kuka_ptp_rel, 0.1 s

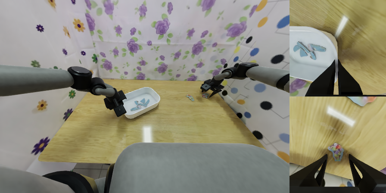R joints -56 61 -51 -69 -17 -30 -73, 520 -407 18, 1 -1 -100, 89 45 0, 60. L joints -87 79 -95 -119 -20 -25 -51, 354 200 52, 8 -15 -99, -51 85 -17, 5. Torso joints 448. Base. Camera 71 64 436, 70 0 -71, 1 -100 1

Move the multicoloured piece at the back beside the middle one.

R: PTP_REL {A1 0.14, A2 -0.07, A3 0.00, A4 0.16, A5 -0.10, A6 0.00, A7 0.06}
R: GRIP(60.8)
L: GRIP(0.0)
